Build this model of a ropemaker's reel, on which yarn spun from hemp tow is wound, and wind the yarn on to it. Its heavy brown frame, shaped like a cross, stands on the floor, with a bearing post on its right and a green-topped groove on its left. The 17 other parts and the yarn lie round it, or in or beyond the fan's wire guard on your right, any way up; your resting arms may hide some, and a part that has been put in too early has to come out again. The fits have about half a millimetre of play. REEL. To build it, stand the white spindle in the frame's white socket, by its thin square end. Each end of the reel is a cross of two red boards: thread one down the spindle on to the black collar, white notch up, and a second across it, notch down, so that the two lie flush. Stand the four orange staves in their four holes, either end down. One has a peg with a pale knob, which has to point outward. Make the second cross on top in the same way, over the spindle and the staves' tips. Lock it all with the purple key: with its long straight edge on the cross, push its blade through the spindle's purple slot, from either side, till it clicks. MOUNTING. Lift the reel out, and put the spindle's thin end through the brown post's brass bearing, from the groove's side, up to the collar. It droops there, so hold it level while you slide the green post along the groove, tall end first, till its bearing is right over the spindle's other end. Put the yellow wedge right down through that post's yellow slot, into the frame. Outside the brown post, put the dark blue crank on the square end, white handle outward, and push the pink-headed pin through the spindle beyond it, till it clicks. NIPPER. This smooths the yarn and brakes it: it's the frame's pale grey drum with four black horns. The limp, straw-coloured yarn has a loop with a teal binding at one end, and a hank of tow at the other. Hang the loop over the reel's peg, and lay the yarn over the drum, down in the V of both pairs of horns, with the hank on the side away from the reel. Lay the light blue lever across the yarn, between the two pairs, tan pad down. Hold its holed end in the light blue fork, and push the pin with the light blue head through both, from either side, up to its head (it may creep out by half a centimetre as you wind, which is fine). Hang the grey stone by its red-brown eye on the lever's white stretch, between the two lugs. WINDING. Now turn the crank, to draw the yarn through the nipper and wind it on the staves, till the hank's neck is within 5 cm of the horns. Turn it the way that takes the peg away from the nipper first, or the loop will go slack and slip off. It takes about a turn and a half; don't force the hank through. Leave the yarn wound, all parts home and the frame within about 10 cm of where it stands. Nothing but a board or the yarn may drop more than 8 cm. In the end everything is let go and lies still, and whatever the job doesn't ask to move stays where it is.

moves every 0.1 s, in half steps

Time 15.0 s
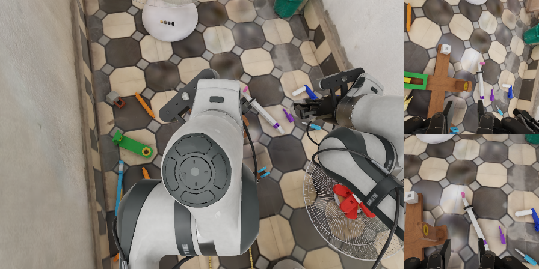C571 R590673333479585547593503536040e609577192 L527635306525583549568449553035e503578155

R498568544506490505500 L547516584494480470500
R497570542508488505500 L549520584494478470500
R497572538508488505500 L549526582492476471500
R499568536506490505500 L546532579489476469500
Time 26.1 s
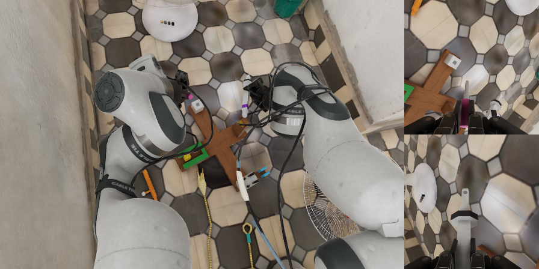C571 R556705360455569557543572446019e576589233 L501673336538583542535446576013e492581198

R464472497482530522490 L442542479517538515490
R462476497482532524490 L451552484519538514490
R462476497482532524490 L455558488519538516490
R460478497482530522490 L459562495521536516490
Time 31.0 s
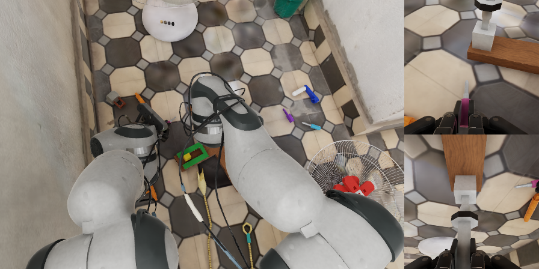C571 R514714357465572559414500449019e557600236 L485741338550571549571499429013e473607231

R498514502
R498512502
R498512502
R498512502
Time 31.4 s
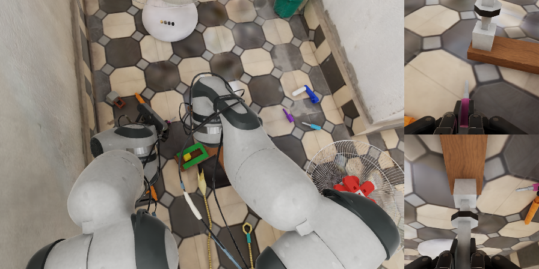C571 R514716356465572559414500449019e556601237 L485741338550571549571499429013e473607231

R498514502
R498514502
R498512502
R498514502
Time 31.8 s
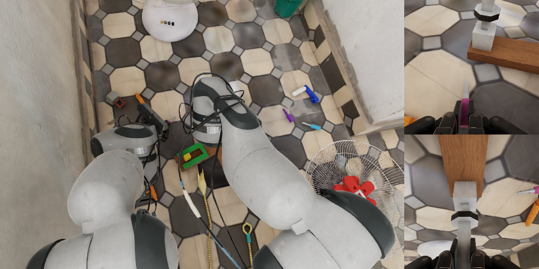C571 R514718357465572559414500449019e555602237 L485741338550571549571499429013e473607231

R498512502
R500500500
R500500500
hold
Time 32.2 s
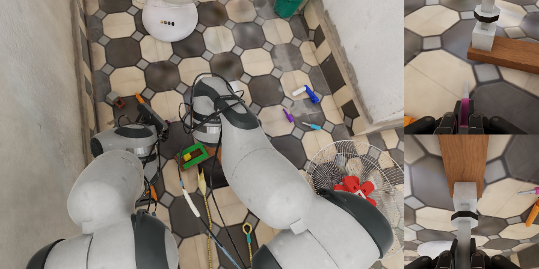C571 R514718357465572560414500449019e555603237 L485741338550571549571499429013e473607231

hold
hold
R500502500500500500514 L502512500
R500502500500500500510 L502524500500502500490
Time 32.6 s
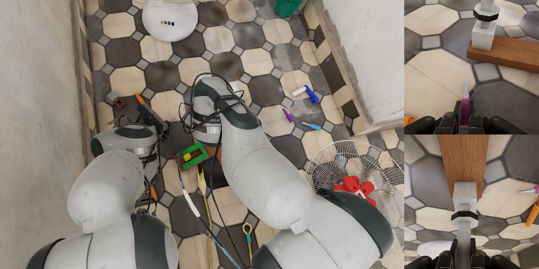C571 R514718357465572559414500449023e555603237 L486742337550571549571499429013e473608232

R500502500500500500510 L502526502
R500500500 L500518506
L500508504
L500508502
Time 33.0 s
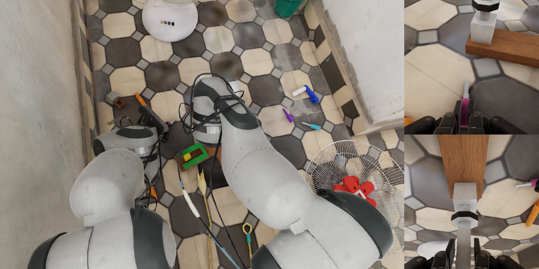C571 R514718357465572560414500449029e555603237 L486746337551571548570499429013e472610234

L500504502
hold
L500498502502502500514
L500500500502502500510
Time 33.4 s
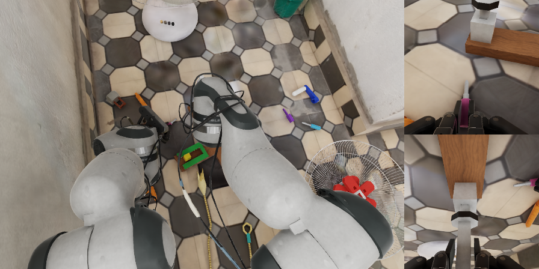C571 R514718357465572560414500449029e555603237 L486746338551571549570499428017e472611234

L498498500500500500510
hold
R507484487 L489482489
R516468475 L478468478
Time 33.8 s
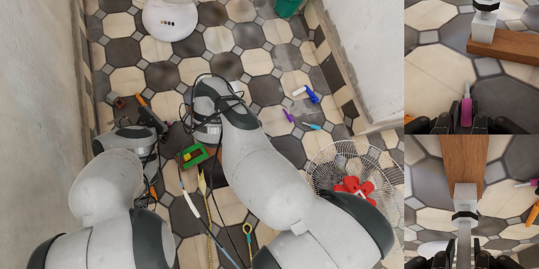C571 R515717355465572560414500449029e556601236 L485744337550571549570499429023e472609232

R525446464500500500533 L471446464
R529436462500500502533 L475438460
R534432471500498502530 L489430463498496500500
R537430481500498502521 L503424468498494500500
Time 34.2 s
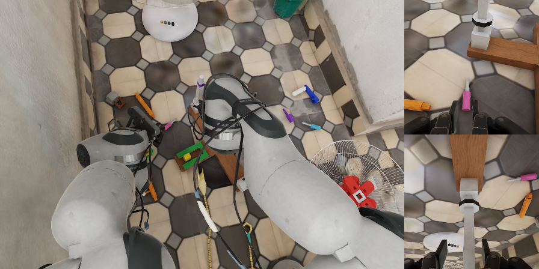C571 R521704349464571560414499449054e565591229 L480731330550571550571499430023e474599223

R547432486500498500512 L512422469498494502537
R551440482 L508424469498494502537
R556448475 L506426469498494502534
R560450475496500500500 L506424469498494500525
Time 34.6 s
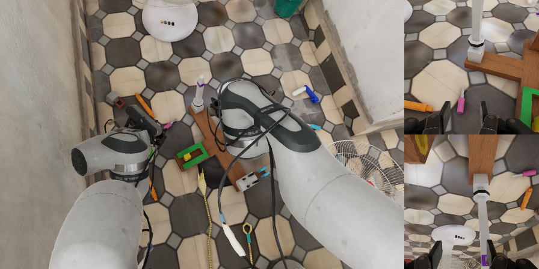C571 R532691346464571560414499449062e577583221 L482714325546572552575500434047e480588211

R566456473 L507422467498494500516
R566460473496498498500 L507422467498494500507
R570466470496498498500 L508424469500494500500
R572468470494498498500 L508426469500494500500
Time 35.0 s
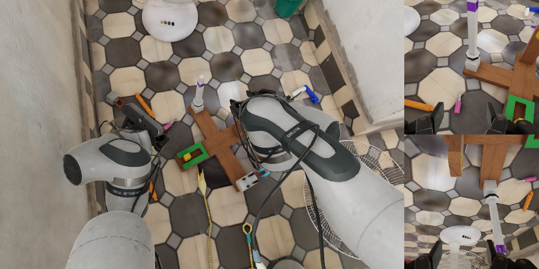C571 R547684341464573558414498449062e589578211 L483698320544572554578500437059e487581196

R574474468492498497500 L506428469498494500500
R574476468492498497500 L506428469498494502500
R573482466492498495500 L504446478
R574482468494498495500 L505466482498498500500
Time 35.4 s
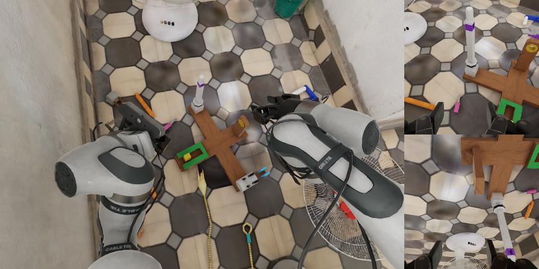C571 R563680334465578553415497448062e600576201 L484684315541573555580501440059e493577184

R574486468491500493500 L501490492
R573490466489500493500 L500496496
R575496466489500493500
R575498466489498493500
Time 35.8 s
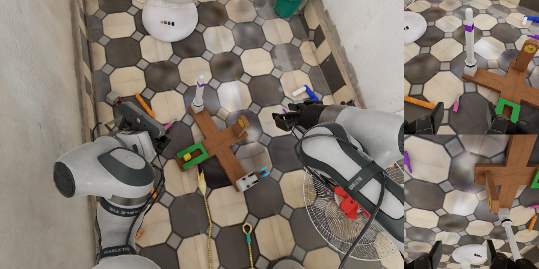C571 R579679328469583547415497448062e604576192 L484684314541573555580500441059e494577183

R573502466487498491500
R575504466487500491500
R575506466487500489500
R573510466485500489500
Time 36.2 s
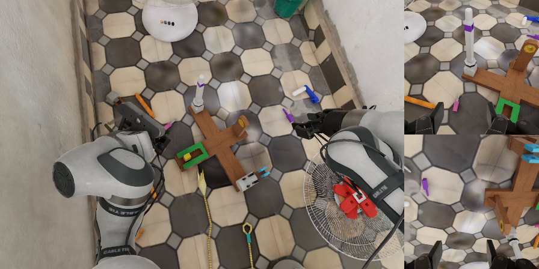C571 R594681320474589538415497448062e605577187 L484683314541573555580500440059e494577183

R573514466483500489500
R574514468485500487500
R576520468483500487500
R572524468481500486500
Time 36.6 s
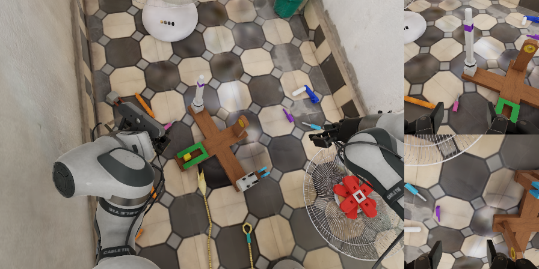C571 R609685312481595526415497448062e604577187 L484683314541573555580500440059e494577183

R572526470481498486500
R572528470481500486500
R570532468481500486500
R570534470479500484500
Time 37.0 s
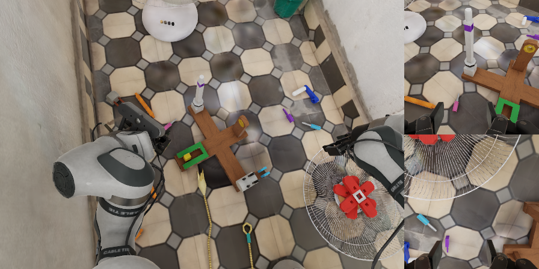C571 R624692305490599511415497448062e604576192 L484683314541573555580500440059e494577183

R568536470479500484500
R568538470476500482500
R566540471476498482500
R564542473474498482500
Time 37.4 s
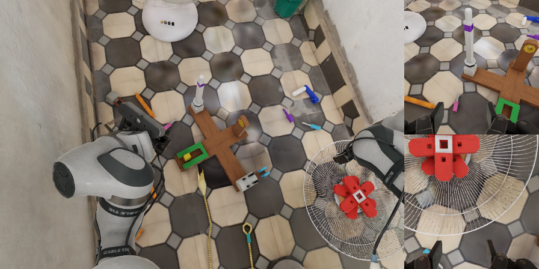C571 R637701298501600494415498447062e604577202 L484683314541573555580500440059e494577183

R562544473474500482500
R562546473474500480500
R558548473474500478500
R558550473474500478500
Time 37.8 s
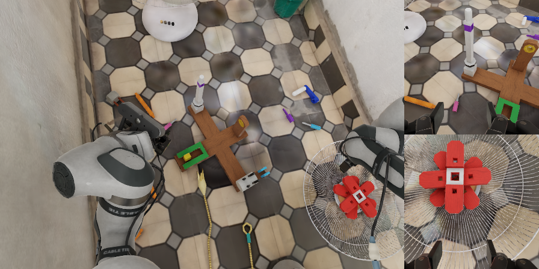C571 R649712290514595474415499448062e604579215 L484683314541573555580500440059e494577183

R556550477472498480500
R552548478472498480500
R539534487481500484500
R526522494489500489500
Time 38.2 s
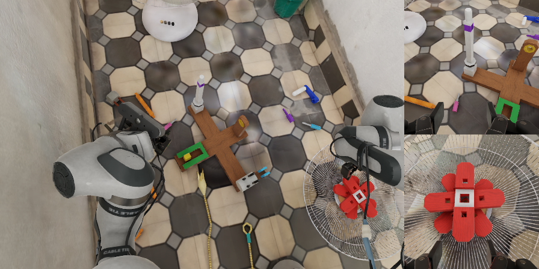C571 R658722285525587458415500448062e605584229 L484683314541573555580500440059e494577183

R512504499
R508498501
R502498506
R502498504
R502498504
R502498504
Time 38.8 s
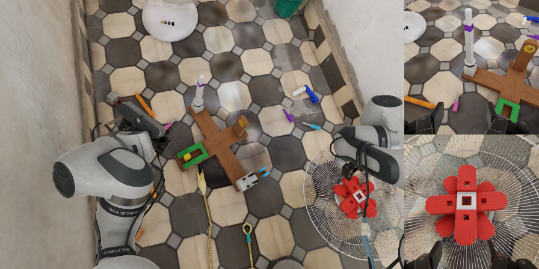C571 R659722285526587457415500448062e605585230 L484683314541573555580500440059e494577183

hold
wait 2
R505520492
R513538481
R518558472502502500500
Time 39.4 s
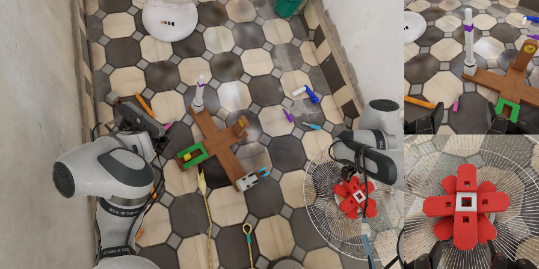C571 R660727283526586457415500448062e606586232 L484683314541573555580500440059e494577183

R520558472
R514544479
R511532485
R505514494
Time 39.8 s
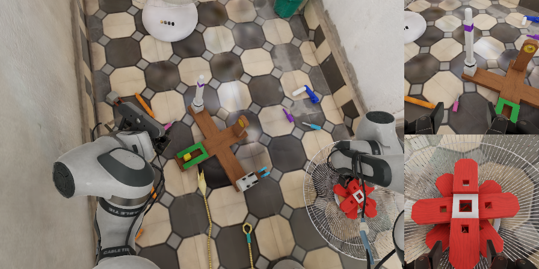C571 R663735279526587458414501448062e607588236 L484683314541573555580500440059e494577183

R502504498
R500500500500502500460
R500500500500502500460
R500500500500500502460
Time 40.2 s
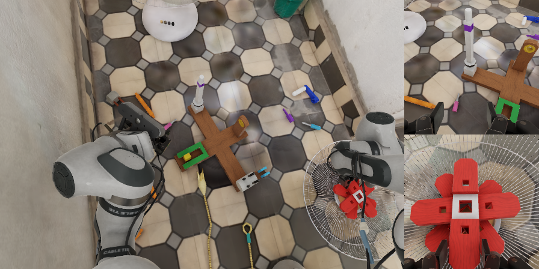C571 R663735279526587458414501449045e607589236 L484683314541573555580500440059e494577183

R500500500500500502460
R500500500500500500460
R500500500500500500460
R500500500500500500460
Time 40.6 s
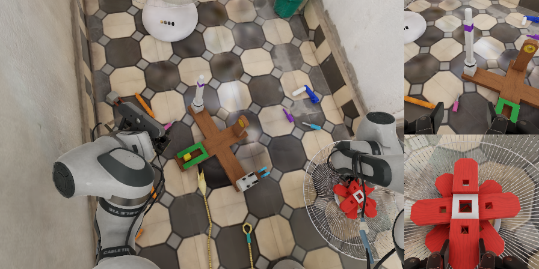C571 R663735279526587458414501449040e607588235 L484683314541573555580500440059e494577183

R500478500
R500458500
R492430503501488508490
R484422503501478514490
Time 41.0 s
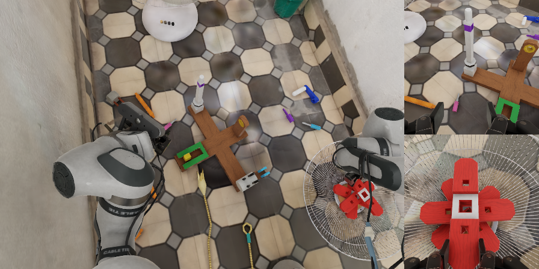C571 R662726280525588460418498444040e607585229 L484683314541573555580500440059e494577183

R472424506501470518490
R467428509502466522490
R461432515504466522490
R459432513504466522490
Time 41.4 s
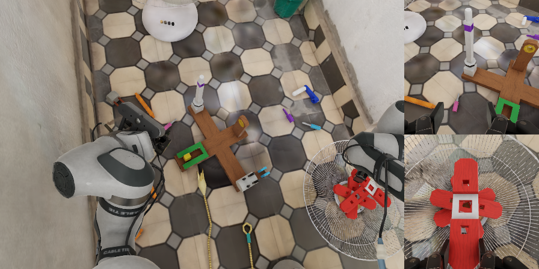C571 R656711283521592467436488424040e605579214 L484683314541573555580500440059e494577183

R451436516504464520490
R449440518504464520490
R447444520503464518490
R445446520505464518490
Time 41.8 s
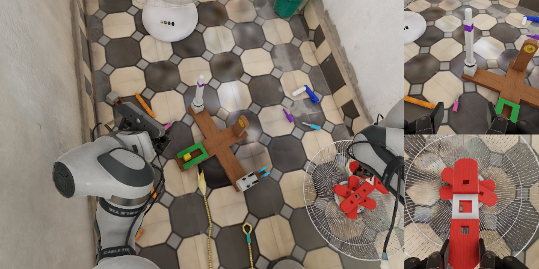C571 R645698287516596475461483409040e603577203 L484683314541573555580500440059e494577183

R442448525505462516490
R440452523505462516490
R438456525505462516490
R436458527507462515490
